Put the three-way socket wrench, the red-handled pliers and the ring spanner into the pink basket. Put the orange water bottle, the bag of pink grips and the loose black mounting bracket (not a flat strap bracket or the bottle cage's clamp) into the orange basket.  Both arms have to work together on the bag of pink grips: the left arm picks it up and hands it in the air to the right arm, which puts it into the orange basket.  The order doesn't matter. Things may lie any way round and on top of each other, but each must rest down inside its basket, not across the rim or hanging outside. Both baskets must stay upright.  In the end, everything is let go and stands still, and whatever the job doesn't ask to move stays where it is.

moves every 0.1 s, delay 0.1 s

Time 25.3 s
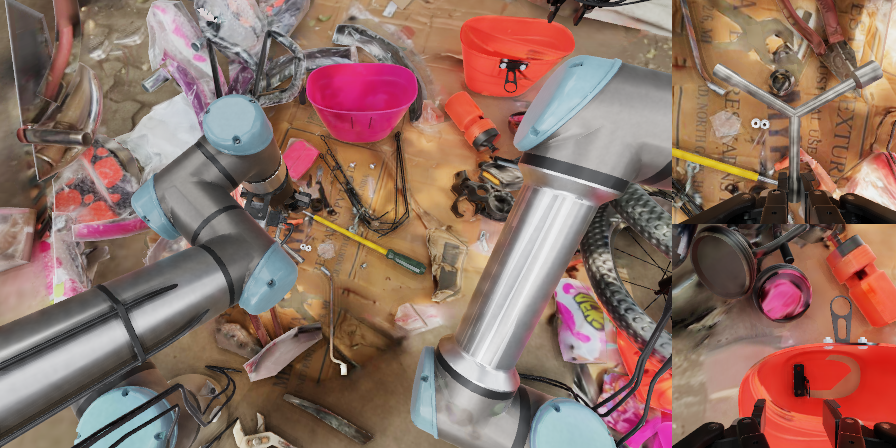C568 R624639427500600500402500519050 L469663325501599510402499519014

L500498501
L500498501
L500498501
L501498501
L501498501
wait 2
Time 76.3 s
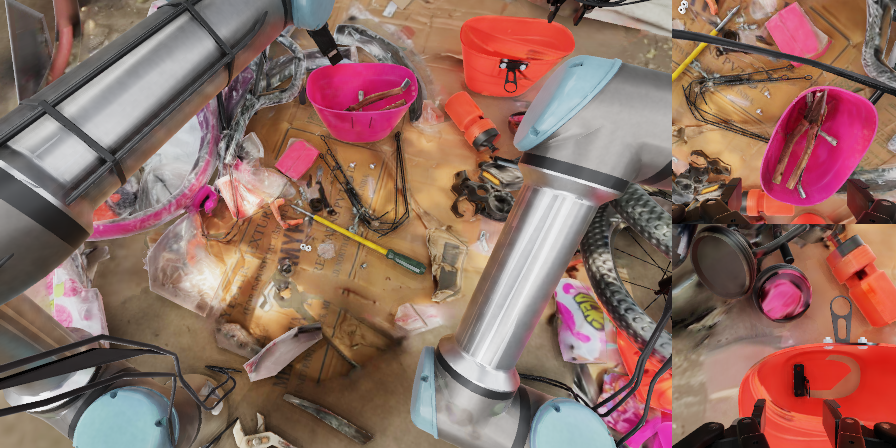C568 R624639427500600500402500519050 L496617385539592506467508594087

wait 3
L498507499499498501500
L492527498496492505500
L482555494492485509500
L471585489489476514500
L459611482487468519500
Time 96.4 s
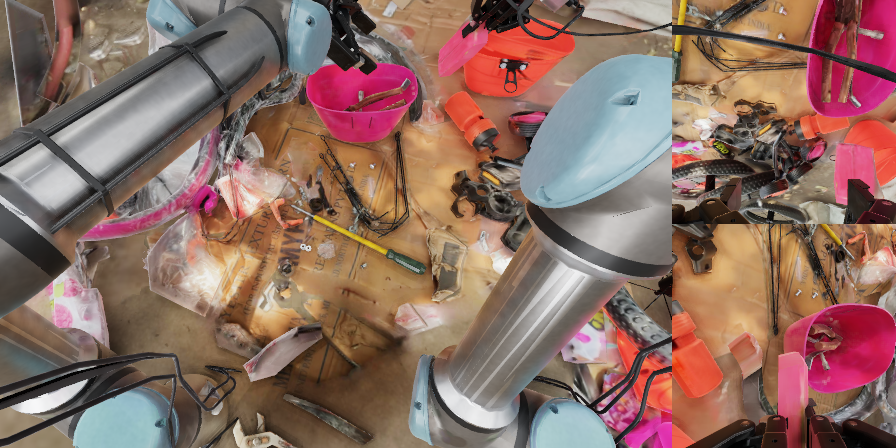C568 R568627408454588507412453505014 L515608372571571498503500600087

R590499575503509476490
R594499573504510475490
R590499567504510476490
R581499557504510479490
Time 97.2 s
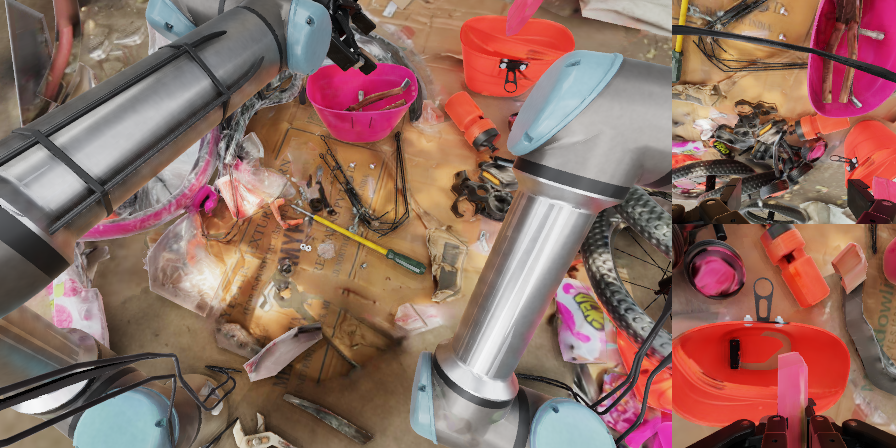C568 R604627436487598516402485515014 L515608371571571498503500600087

R511500506501502497490
R506500503
R504500501
R503500501
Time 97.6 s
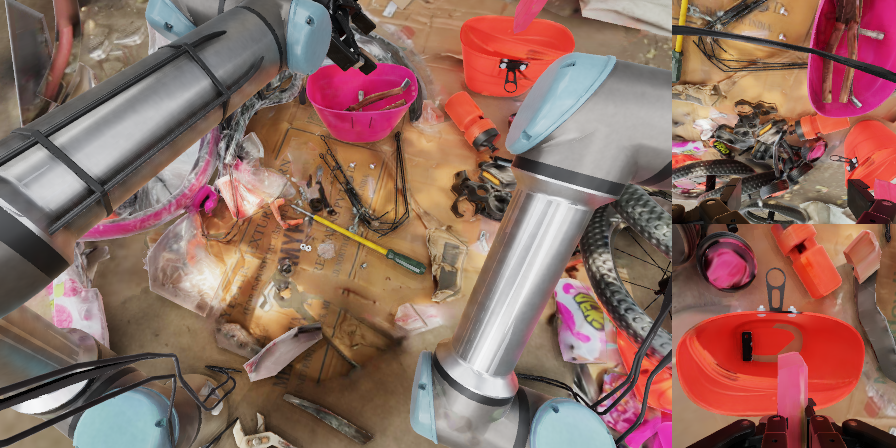C568 R607627437490598517402487517014 L515608371571571498503500600087

R502501500
hold
hold
hold
hold
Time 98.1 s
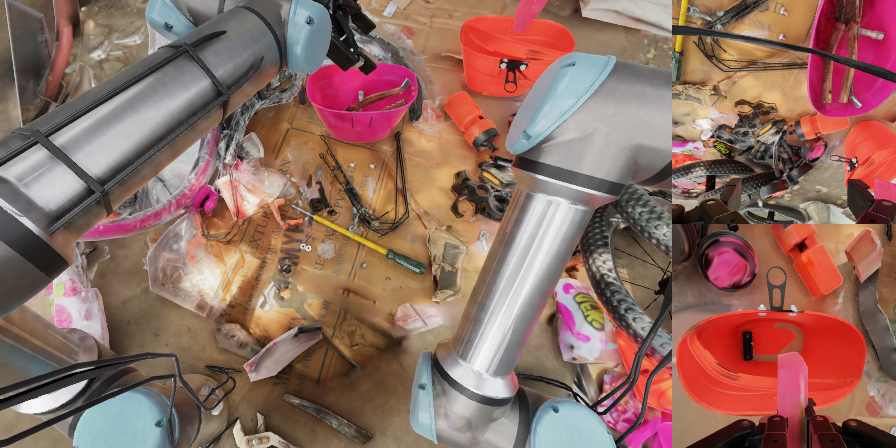C568 R607627437490598517402487517014 L515608371571571498503500600087

R502499500
R502498500
R501498500
hold
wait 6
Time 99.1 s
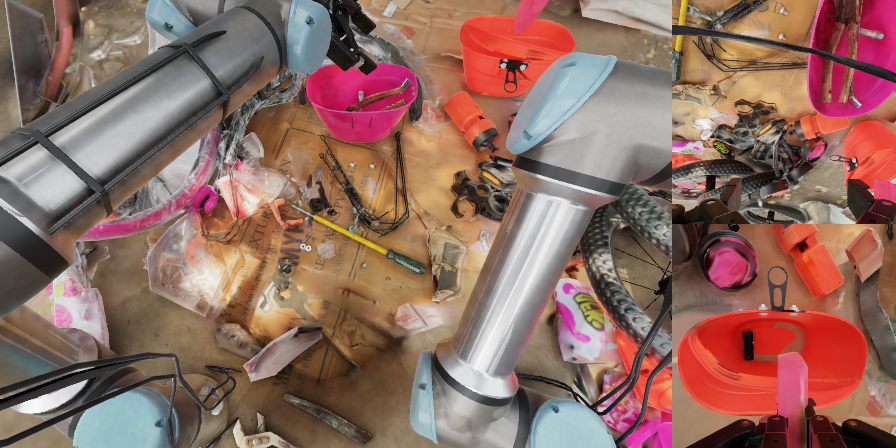C568 R607627437490598517402487517014 L515608371571571498503500600087

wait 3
R500506500499500502490
R500512500498499503490
R500518500497499505490
R499525500497499505490
R499527500497499506490
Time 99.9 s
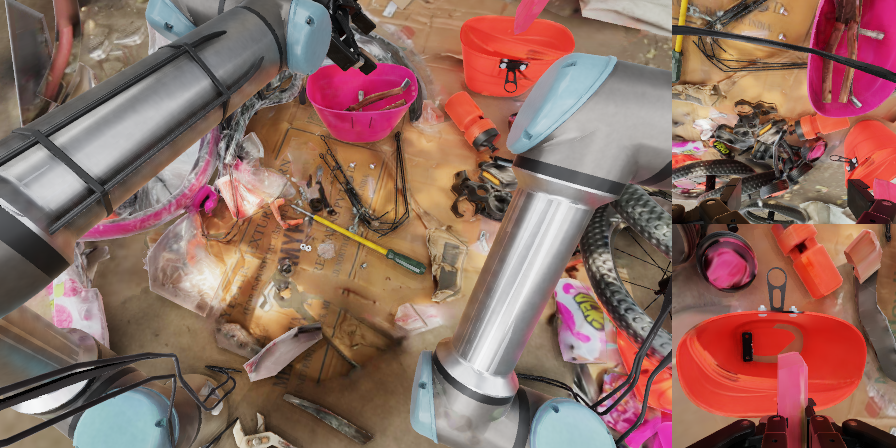C568 R607629437487598515403484517014 L515608371571571498503500600087

R499528501497500506490
R499527500497500506490
R499527500497500506490
R499527500497499506490
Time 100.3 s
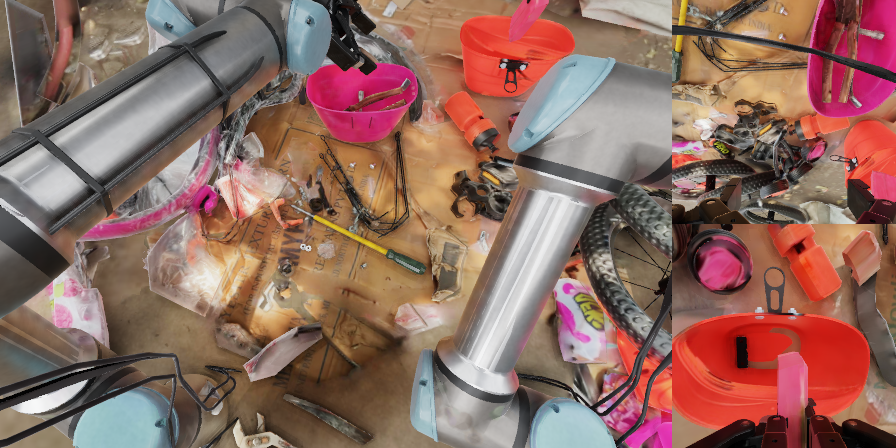C568 R607634437483598514403481517014 L515608371571571498503500600087

R499528500496499506490
R499529500496499506490
R499529500496499506490
R499528500497500506490
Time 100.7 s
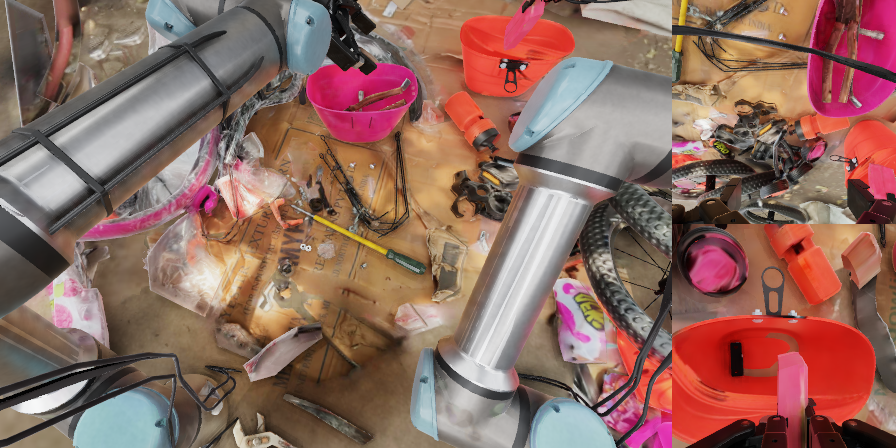C568 R607641437478597510404476517014 L515608371571571498503500600087

R499526500497500505490
R500526500497500505490
R499527500497500505490
R499528500497499505490
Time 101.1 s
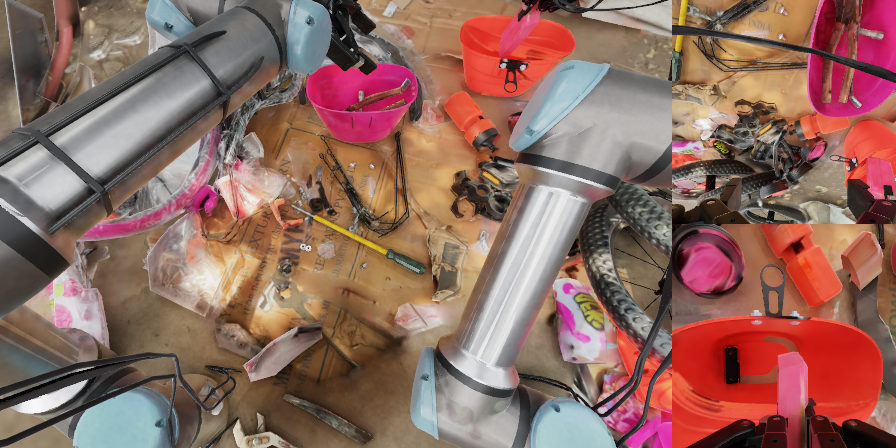C568 R607646437474596509405473517014 L515608371571571498503500600087

R499528500497499506490
R499528500497499506490
R499528500497499506490
R500526500497500505490
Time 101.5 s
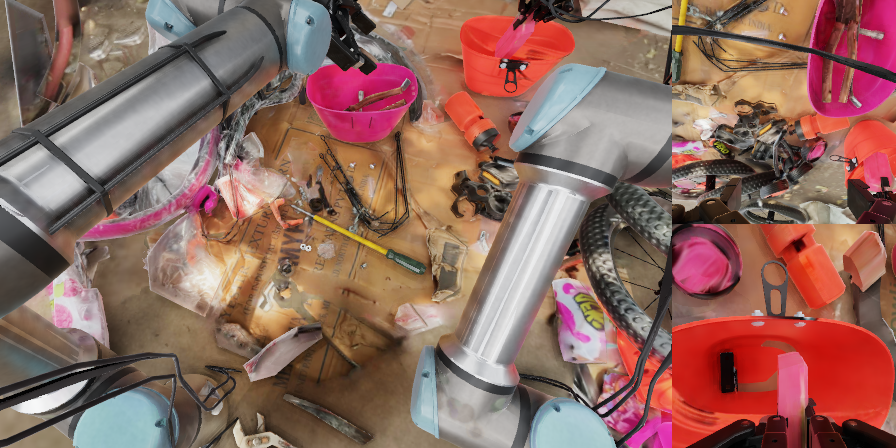C568 R607652437469595506407469517014 L515608371571571498503500600087

R500526500497500504490
R500526500498500504490
R499527500498500503490
R499528500499500503490
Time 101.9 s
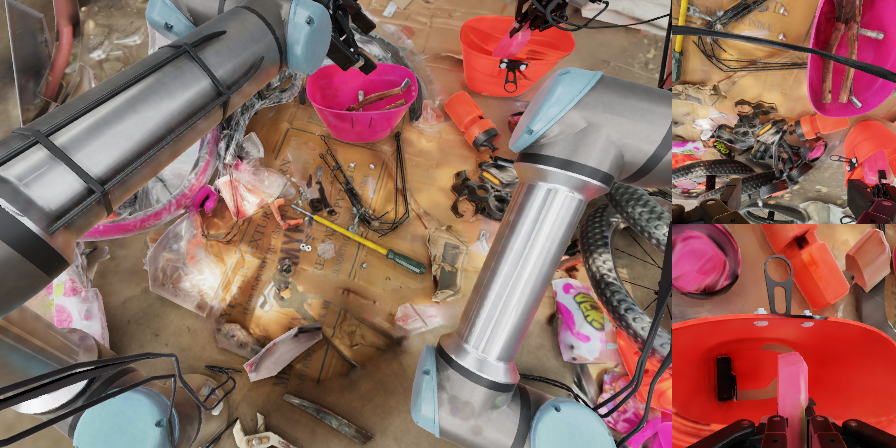C568 R607657437467594505407466518014 L515608371571571498503500600087

R499529500
R499529500499500502490
R500527500
R500525500
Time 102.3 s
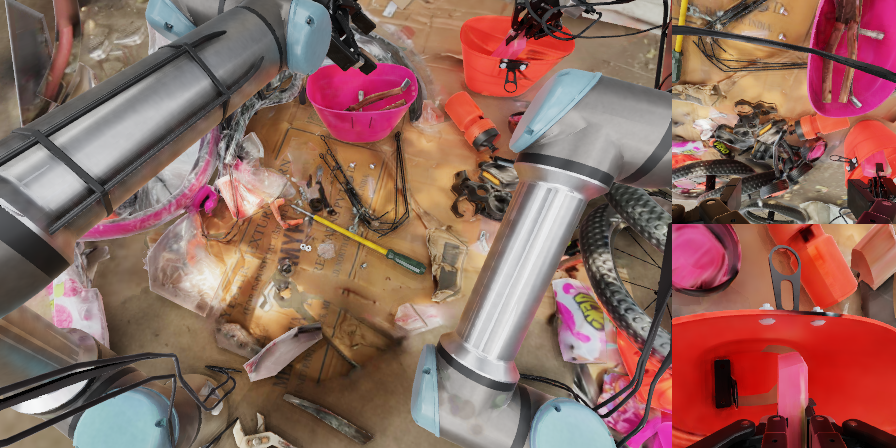C568 R606662437465594504408465518014 L515608371571571498503500600087

R500523500
R499519499
R499517499
R499513499499499501524
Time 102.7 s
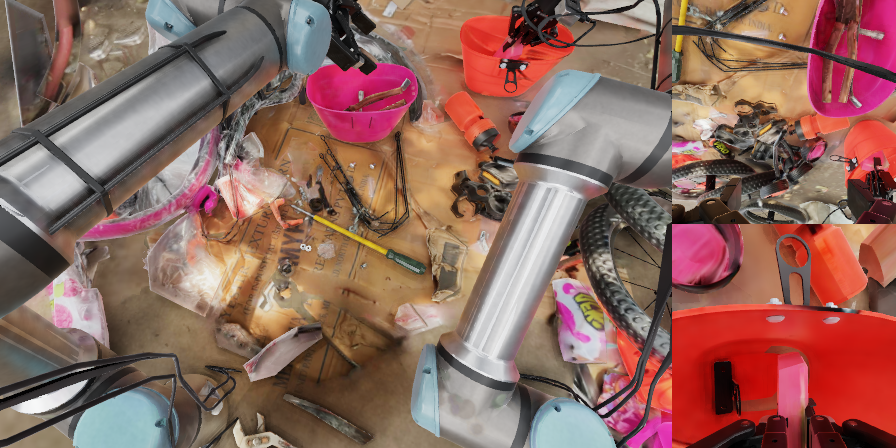C568 R606667437465594504408465518014 L515608371571571498503500600087

R499510500499499501524
R500508500499499501524
R500506500499500501524
R500505500500500501521
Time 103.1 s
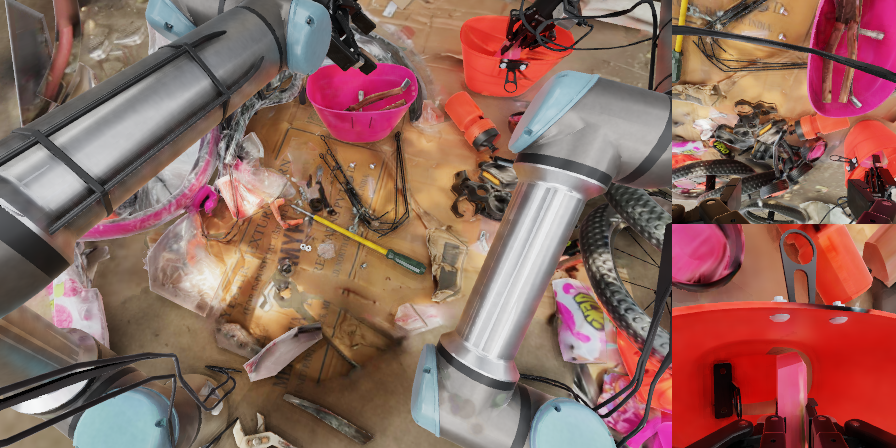C568 R606668437464593503408464518032 L515608371571571498503500600087

R500504500500500501505
R503493499
R507481499
R507461497500499500500
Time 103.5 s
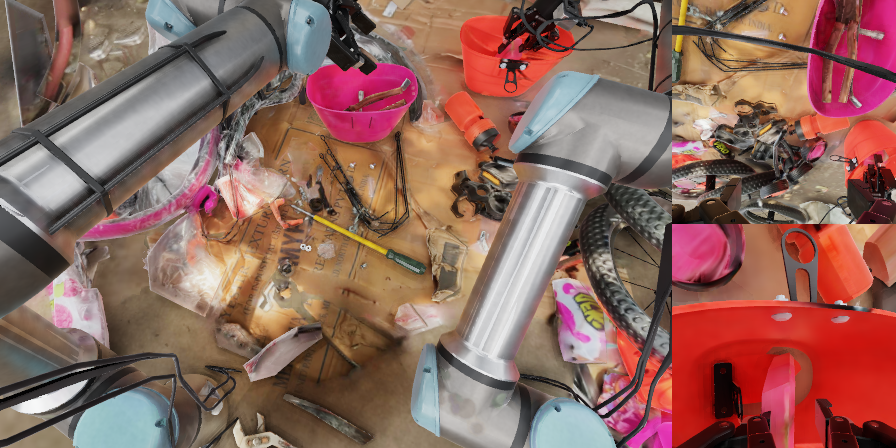C568 R607668437464593503408464518038 L515608371571571498503500600087

R507445496500499499500
R501436486500494496540
R495430476501489493540
R490432469502485491540
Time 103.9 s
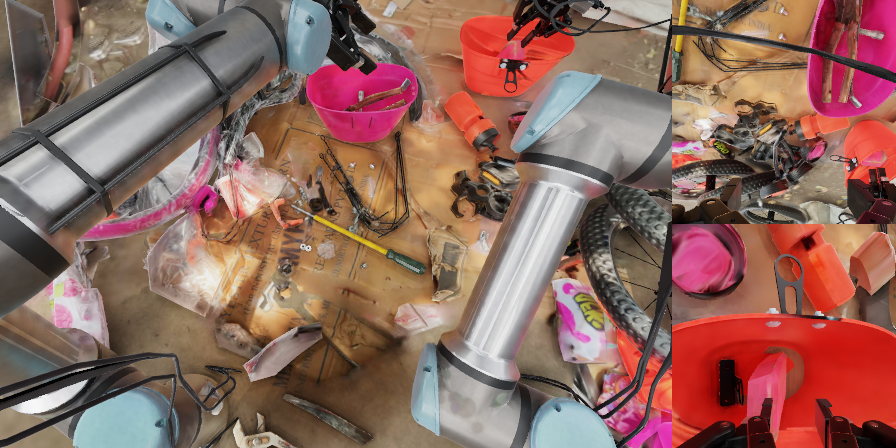C568 R608654435465594503407466515038 L515608371571571498503500600087

R486435466502482490540
R488455472501486492540
R491471481501490495526
R494485489500494497511
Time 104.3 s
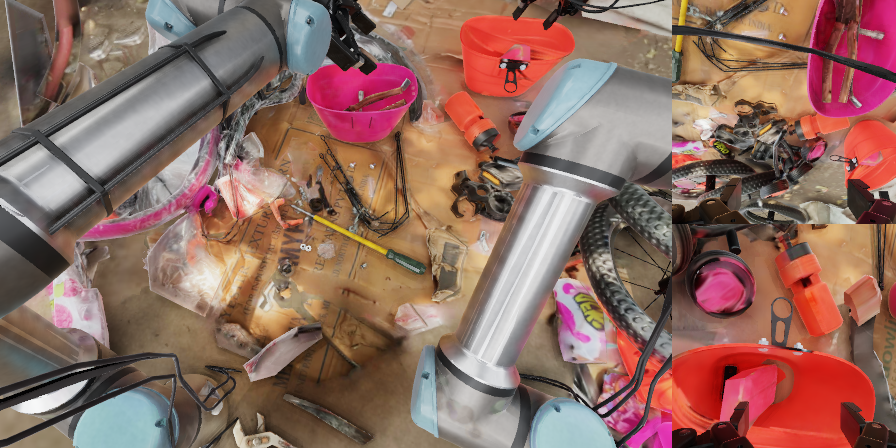C568 R606639428473596500404473502080 L515608371571571498503500600087

R496494494500497499510
R498498497500499499505
R498500498
hold
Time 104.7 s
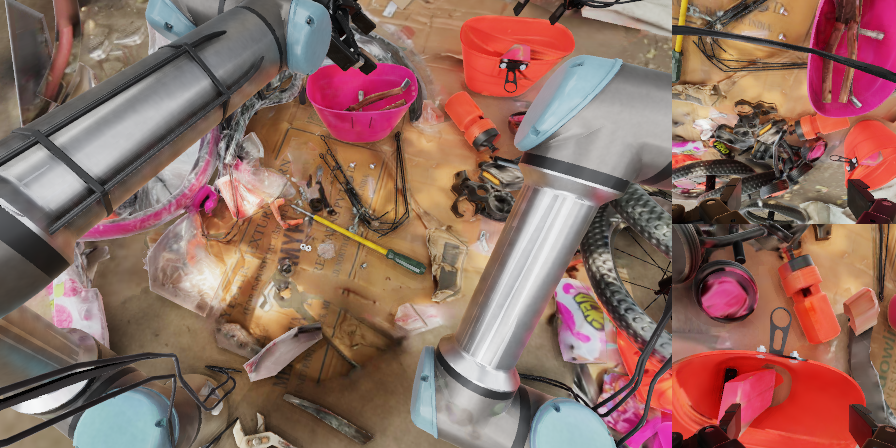C568 R605638426474596500404474501087 L515608371571571498503500600087

hold
hold
hold
hold
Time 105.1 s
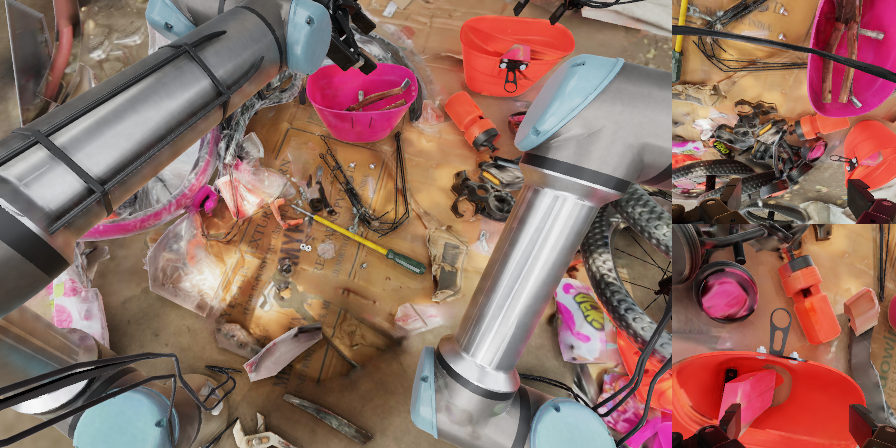C568 R605638426474597500403474501087 L515608371571571498503500600087

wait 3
R500501500500499500500
R498503497500497499500
R496507493501495498500
R492512487502492496500
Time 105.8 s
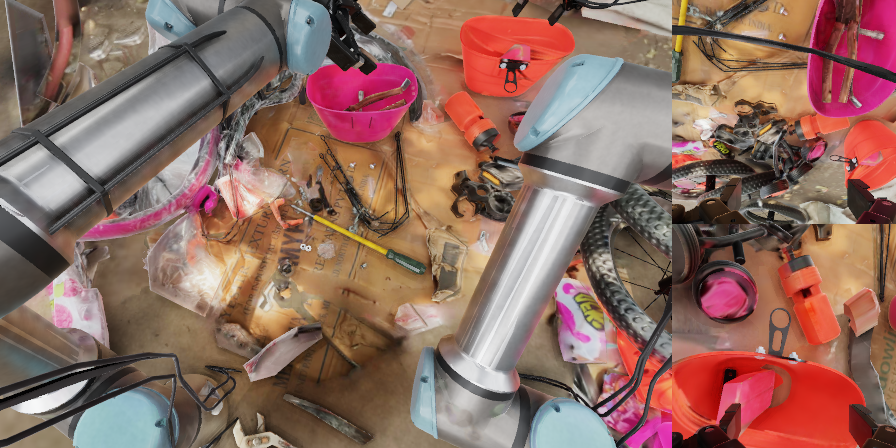C568 R605639426474597500403474499087 L515608371571571498503500600087

R489517480502489494500
R485522471503486492500
R482528462503484491500
R478532453503482490500
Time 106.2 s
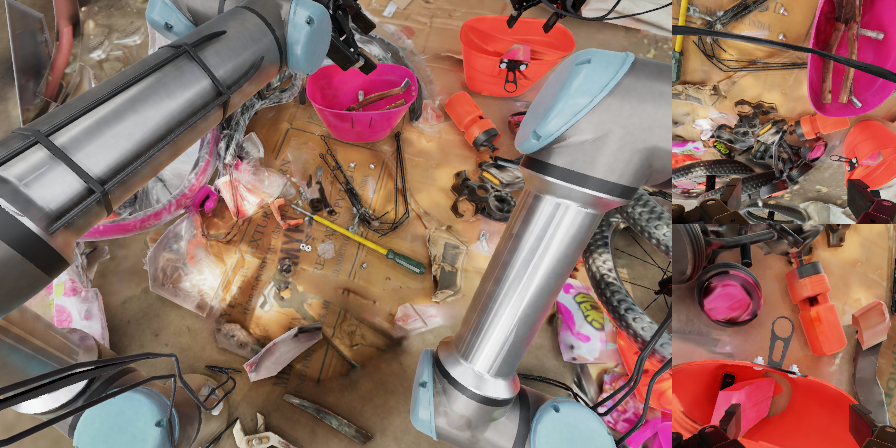C568 R601644420481598499403481488087 L515608371571571498503500600087

R476535444503481489500
R474538436503481489500
R473538430502481489500
R474538427502482489500
